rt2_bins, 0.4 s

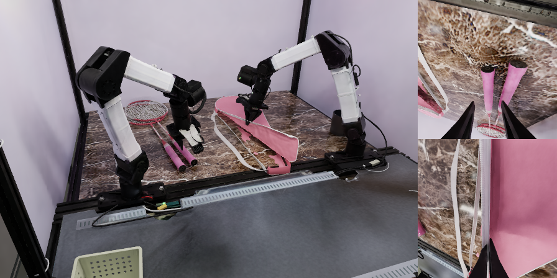R 290 -97 63, 2 28 -96, 20 -94 -27, 1. L 156 192 77, 21 -15 -97, -21 96 -20, 44. Camera -764 375 618, 84 -24 -49, -28 -96 0

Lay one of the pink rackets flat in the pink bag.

0 128 128 128 127 128 127 255 128 128 128 128 128 128 138
